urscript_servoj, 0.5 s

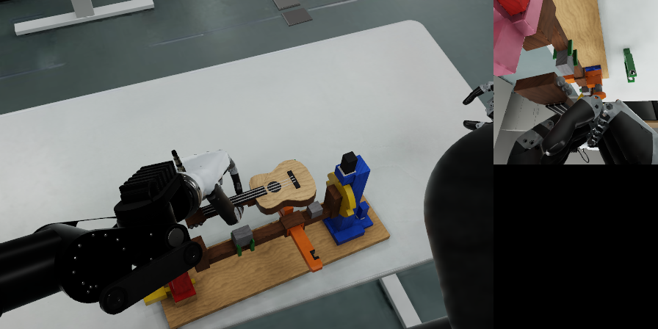R joints 44 -76 3 96 -31 -32 27, 441 -319 205, 44 90 -8, 89 -41 21, 32, tips -46 122 179, -51 176 197, -52 124 145, -72 130 134, -91 136 124. L joints -97 42 12 -114 42 10 36, 381 76 195, -15 -70 -70, 98 -18 -4, 17, tips 52 115 185, 55 170 196, 55 125 144, 76 130 135, 96 133 126. Camera -14 172 858, 56 -15 -82, -26 -97 0
servoj([0.7722, -1.3273, 0.0463, 1.6772, -0.5394, -0.5582, 0.4736]) # right
rq_move(166) # right
set_thumb([-0.046, 0.122, 0.179]) # right
set_index([-0.051, 0.176, 0.197]) # right
set_middle([-0.052, 0.124, 0.145]) # right
set_ring([-0.072, 0.130, 0.134]) # right
set_little([-0.091, 0.136, 0.124]) # right
servoj([-1.6884, 0.7417, 0.2119, -1.9946, 0.7375, 0.1709, 0.6203]) # left
rq_move(207) # left
set_thumb([0.052, 0.115, 0.185]) # left
set_index([0.055, 0.170, 0.196]) # left
set_middle([0.055, 0.125, 0.144]) # left
set_ring([0.076, 0.130, 0.135]) # left
set_little([0.096, 0.133, 0.126]) # left

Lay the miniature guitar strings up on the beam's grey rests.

rq_move(156) # right
set_index([-0.051, 0.175, 0.197]) # right
servoj([-1.7939, 0.6316, 0.3304, -2.0466, 0.6864, 0.3242, 0.6571]) # left
rq_move(255) # left
